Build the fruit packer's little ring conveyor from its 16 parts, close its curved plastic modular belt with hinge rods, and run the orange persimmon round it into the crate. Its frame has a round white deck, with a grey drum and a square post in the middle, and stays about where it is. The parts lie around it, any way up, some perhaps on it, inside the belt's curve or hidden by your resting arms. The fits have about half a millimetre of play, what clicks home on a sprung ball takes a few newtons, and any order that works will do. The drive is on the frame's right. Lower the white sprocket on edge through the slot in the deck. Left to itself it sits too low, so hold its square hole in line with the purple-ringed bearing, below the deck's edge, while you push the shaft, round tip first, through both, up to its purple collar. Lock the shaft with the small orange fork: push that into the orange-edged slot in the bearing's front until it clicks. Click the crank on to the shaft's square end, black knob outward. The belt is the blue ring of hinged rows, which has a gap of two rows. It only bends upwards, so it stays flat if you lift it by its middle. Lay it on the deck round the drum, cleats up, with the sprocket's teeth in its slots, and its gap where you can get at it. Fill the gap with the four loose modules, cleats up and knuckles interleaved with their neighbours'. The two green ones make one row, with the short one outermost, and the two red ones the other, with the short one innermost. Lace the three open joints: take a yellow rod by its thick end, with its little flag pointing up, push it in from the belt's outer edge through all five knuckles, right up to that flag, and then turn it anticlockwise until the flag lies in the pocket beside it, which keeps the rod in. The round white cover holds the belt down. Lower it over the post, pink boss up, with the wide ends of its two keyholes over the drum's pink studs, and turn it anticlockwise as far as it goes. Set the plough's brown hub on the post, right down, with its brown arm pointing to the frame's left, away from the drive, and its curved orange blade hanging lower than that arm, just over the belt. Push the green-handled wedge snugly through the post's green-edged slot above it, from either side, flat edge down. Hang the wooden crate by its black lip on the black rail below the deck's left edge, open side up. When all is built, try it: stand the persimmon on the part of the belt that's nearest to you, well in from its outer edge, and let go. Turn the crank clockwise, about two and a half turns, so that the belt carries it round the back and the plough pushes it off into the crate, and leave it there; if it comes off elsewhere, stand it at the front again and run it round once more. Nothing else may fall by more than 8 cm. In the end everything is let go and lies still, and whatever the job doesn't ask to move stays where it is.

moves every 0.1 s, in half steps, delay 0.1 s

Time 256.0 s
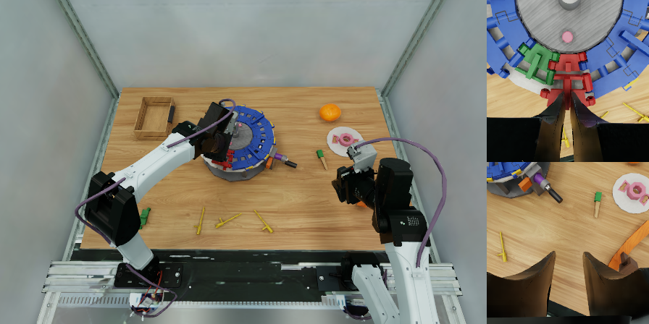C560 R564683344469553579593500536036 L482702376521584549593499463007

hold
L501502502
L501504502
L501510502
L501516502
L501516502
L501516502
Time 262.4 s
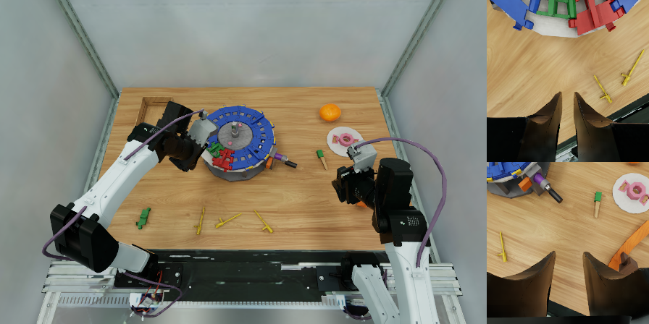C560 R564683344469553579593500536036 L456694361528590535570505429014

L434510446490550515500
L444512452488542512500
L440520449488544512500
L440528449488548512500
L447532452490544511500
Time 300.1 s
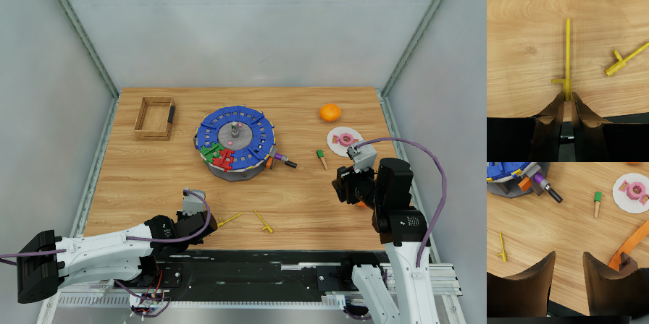C560 R564683344469553579593500536036 L462725325512578561599497484009

L462416543519524528491
L454426552524532537491
L453428562528536539491
L458424566530540540491
L464418572534542538491
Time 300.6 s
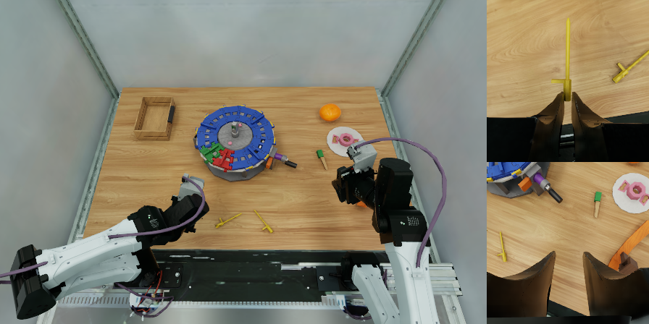C560 R564683344469553579593500536036 L454715334508574567594516470009

L472412574536544534491
L478414578537544532491
L484416576536546530491
L490428578536548530491
L490440578536550530491
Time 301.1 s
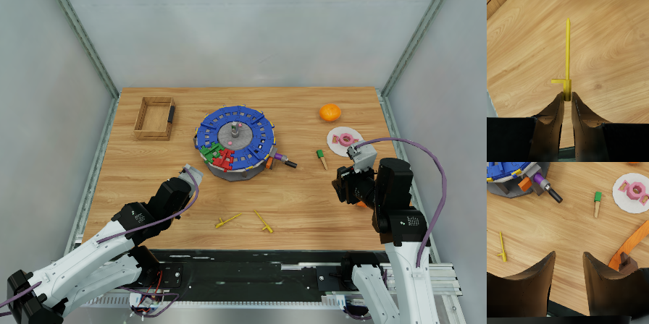C560 R564683344469553579593500536036 L445706345508565576579542456009

L492460577538550529491
L491484575536552530491
L492496574534552531491
L497494578538554529491
L502486582542556529491
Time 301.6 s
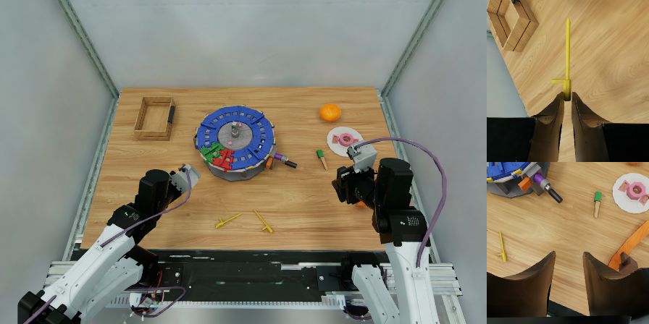C560 R564683344469553579593500536036 L436709357512557581558563447009

L505486580541554527491
L517474564537546520491
L519466561537542516491
L518462554536540514491
L509470551533534513491
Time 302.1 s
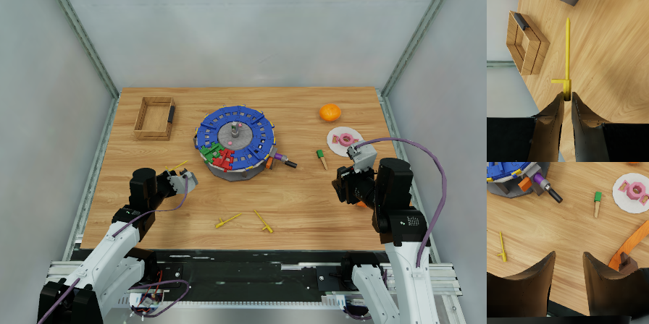C560 R564683344469553579593500536036 L433712367522549584536576446009

L509476543528530512491
L522472538526526508491
L527468535524522505491
L530470531523518503491
L528472528520516502491
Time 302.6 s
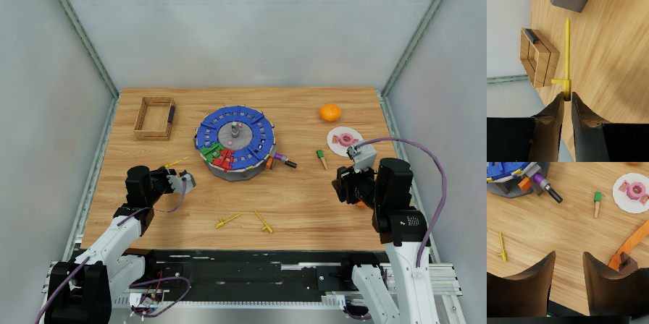C560 R564683344469553579593500536036 L432713372528545585524582448009

L527476526517516502491
L525476523514514501491
L523474519513512499491
L521472516512510497491
L519472512512508497491
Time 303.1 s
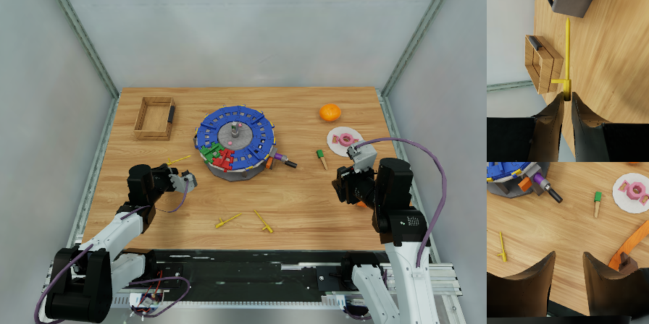C560 R564683344469553579593500536036 L433714374529544585520584450009

L519474512511508496491
L518474510511508496491
L519476509509508495491
L518478508509506495491
L518478508509506495491
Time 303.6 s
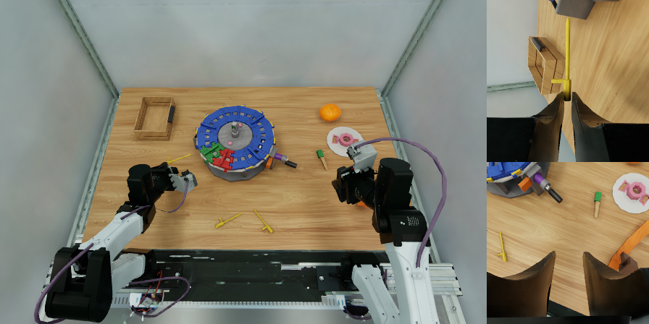C560 R564683344469553579593500536036 L434713375530543585519585451009

L517478509509506495491
L516478507509506495491
L516480507507506496491
L516480507507506496491
L516480507507506496491
L516480507507506496491
L516480507507506496491
L514480508507506496491
L511482507507504496491
L507484508505502497491
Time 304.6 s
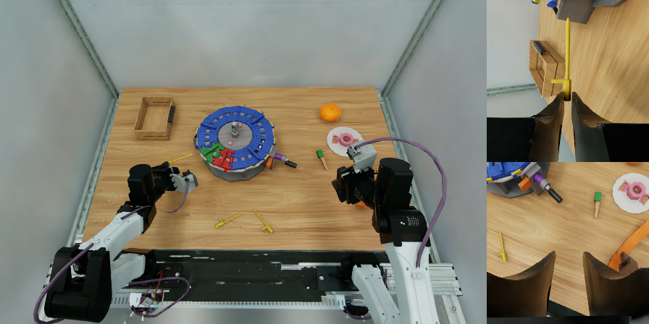C560 R564683344469553579593500536036 L435712375532541585519585452009

L506486506
L503488505
L503488505
L503488505
L503488505
L501488506
L503488505
L501488506
L501488506
L501488506
L501488506
L501488506
L501488506
L501488506
L501488506
L500488504
L500488504
L500490504
L500490504
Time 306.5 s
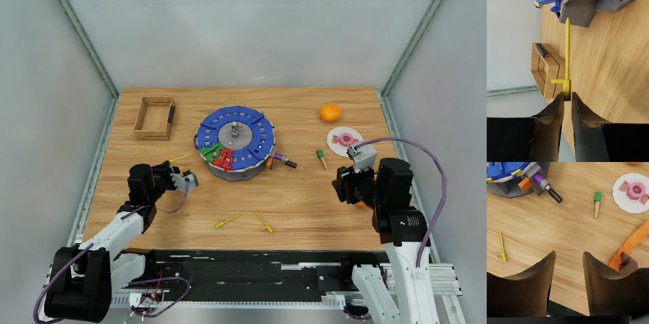C560 R564683344469553579593500536036 L436711375533540585519586452009

L500490504
L502490503
L502492503
L502492503
L499492503
L499492503
L499492503
L499492503
L499492503
L501492502
L502494503
L501496502
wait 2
L506496503
L510494506502498499491
L514492508
L510496508503496501491
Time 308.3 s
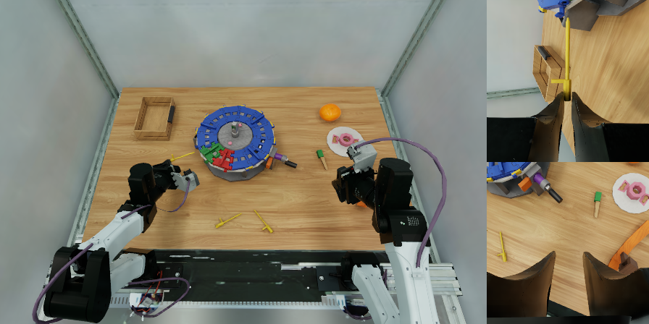C560 R564683344469553579593500536036 L438710376535539585519586453009

L500500507501494502491
L491504505501492502491
L490504503499492503491
L492506502498494501491
L492508502498494501491
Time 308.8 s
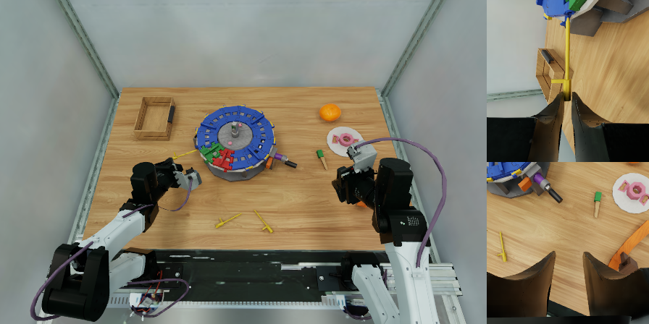C560 R564683344469553579593500536036 L439709377534537586519587454009

L492508502
L492506502
L491506501
L491506501
L493506500
L493506500
L491506501
L493506500
L493506500
L493506500
L493506500
L493506500
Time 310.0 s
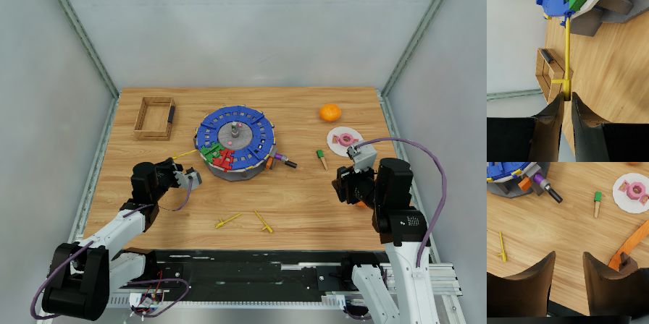C560 R564683344469553579593500536036 L439709377534537586520587455009

L494506501
L496506500
L497506499
L499504498
L500504500
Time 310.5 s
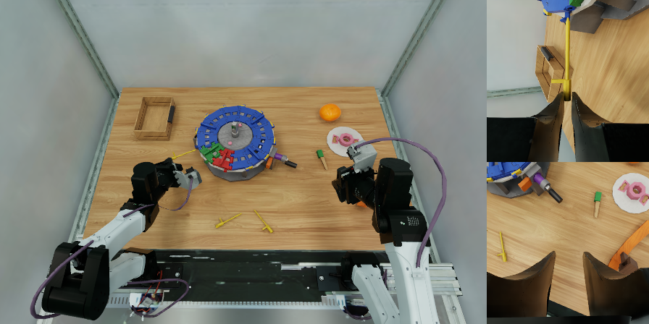C560 R564683344469553579593500536036 L438709377532538587520587455009

L500504500
L499504498
L499504498
L499504498
L499504498
L499504498
L499504498
L499504498
L499504498
L500504500
hold
L499504498
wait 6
L505504501
L511506503
L509504504
L506502503
hold
L499496503
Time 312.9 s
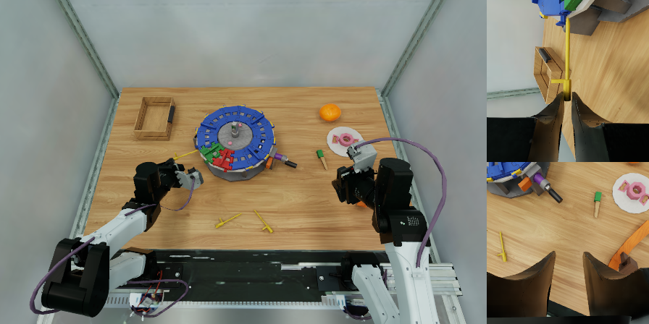C560 R564683344469553579593500536036 L439710377532539586520587454009

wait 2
L505498504
L509498504
L513496506
L513494506
L507492508
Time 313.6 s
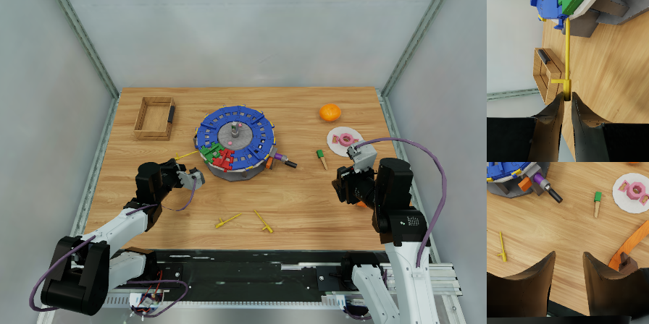C560 R564683344469553579593500536036 L440711377532539586520586453009

L505490509
L504490507
L504490507
L504490507
L504490507
L504490507
L503490505
L503490505
L503490505
L503490505
L503490505
L503492505
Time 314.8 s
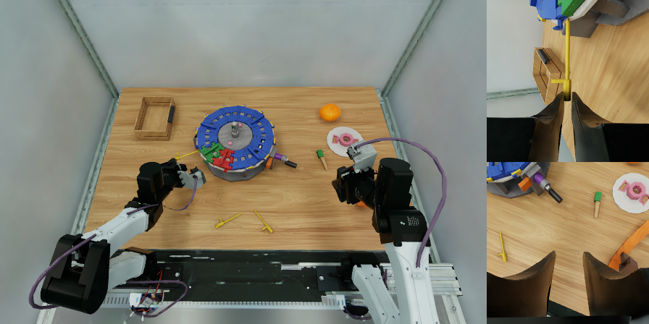C560 R564683344469553579593500536036 L441711378532539587520586454009

L503494505
L502498503
hold
hold
hold
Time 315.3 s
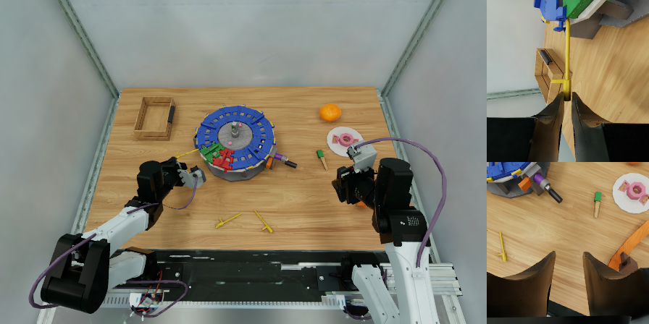C560 R564683344469553579593500536036 L441710378532538587520587454009

L505500501
L512500505
L515500505
L514500508
L506500506
L502498503
hold
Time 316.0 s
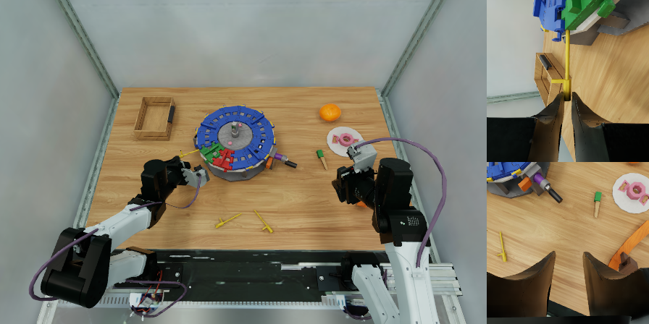C560 R564683344469553579593500536036 L444710379533539586520587454009

hold
hold
L504500502
L509500504
L513500506
L514500508
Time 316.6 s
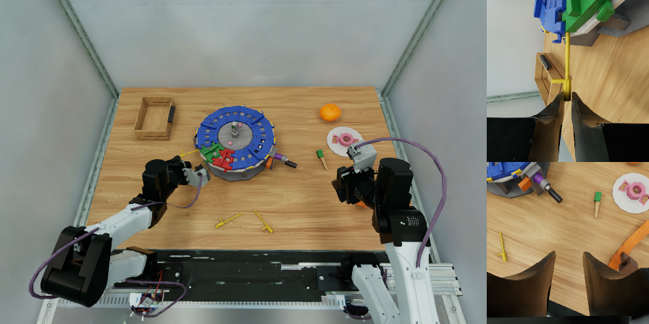C560 R564683344469553579593500536036 L445710380532538587520587454009

L514502508
L511502507
L506502503
hold
hold
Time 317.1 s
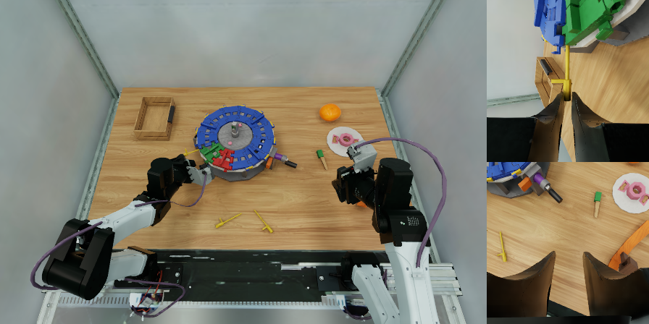C560 R564683344469553579593500536036 L447710381532538586520587454009

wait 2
L501502502
L504502502
L509500504
L513500506
L516500507
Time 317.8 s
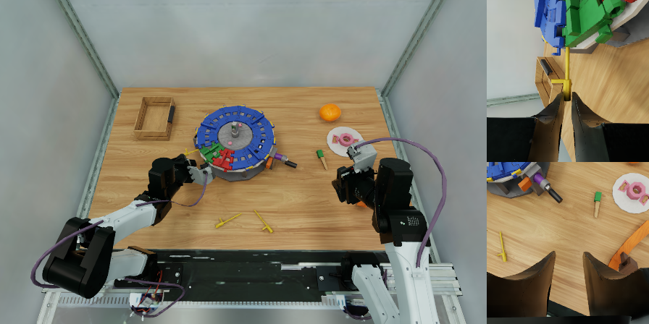C560 R564683344469553579593500536036 L448710381532538587520587455009

L516502507
L514502508
L514502508
L510500506
L505500501
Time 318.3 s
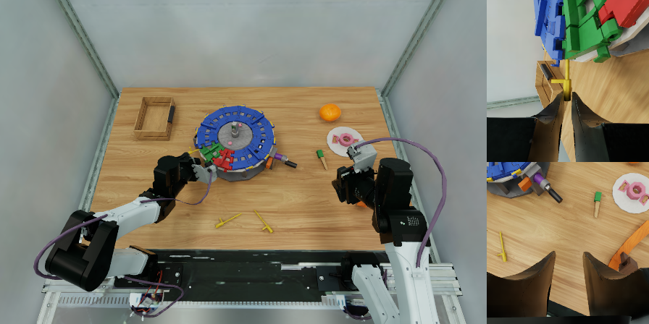C560 R564683344469553579593500536036 L452710383532538587520587454009

hold
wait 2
L503502501
L505502501
L510502506
L516502507
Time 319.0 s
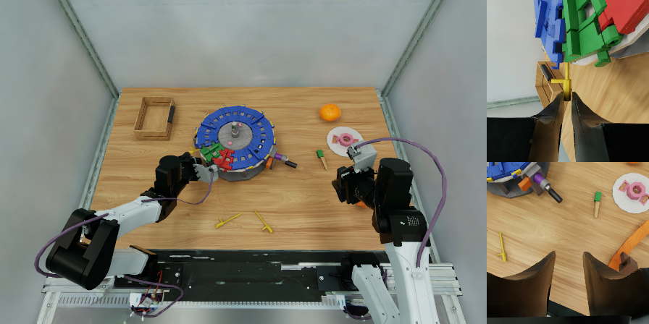C560 R564683344469553579593500536036 L452710383532538587520587455009

L513502506
L513502506
L512502505
L510502506
L512502505
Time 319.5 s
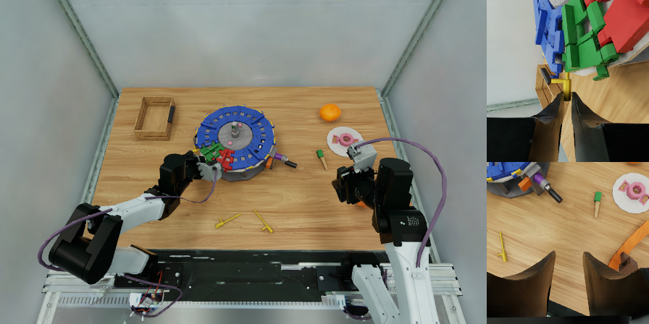C560 R564683344469553579593500536036 L455710384532538587520587454009

L515502505
L515502505
L509502504
hold
hold
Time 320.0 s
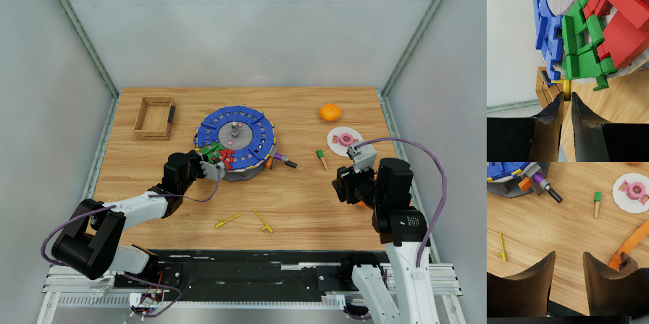C560 R564683344469553579593500536036 L457710385532538587520587455009

hold
L505502501
L506502503
L506502503
L507502500
L506502499
L506502499
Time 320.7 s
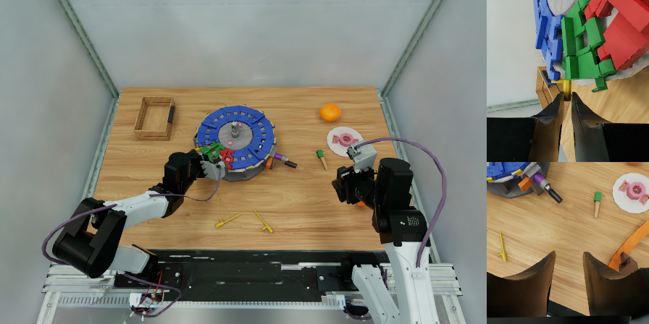C560 R564683344469553579593500536036 L457710386531538587520587455009

L506502499
L506502499
L504502500
L504502500
L504502500
L504502500
L504502500
L504502500
L504502500
L504500500
L503500498
L502500496
L500500496
L499500494
L499500494
L499500494
L499500494
L499500494
L499500494
L500500496
L501500495
L501502495
L501502495
